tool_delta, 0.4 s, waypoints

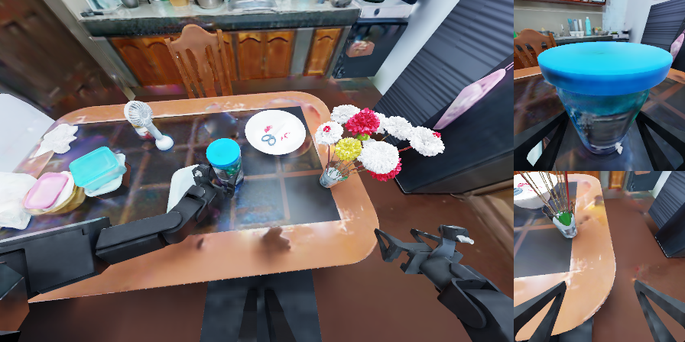R 391 432 50, 1 62 79, 100 0 -1, 99. L -116 442 258, 39 21 89, 91 1 -40, 98. Base. Camera 533, 0 87 50, 100 0 0

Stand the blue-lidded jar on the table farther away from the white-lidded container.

R500500500 L504498503500500500502
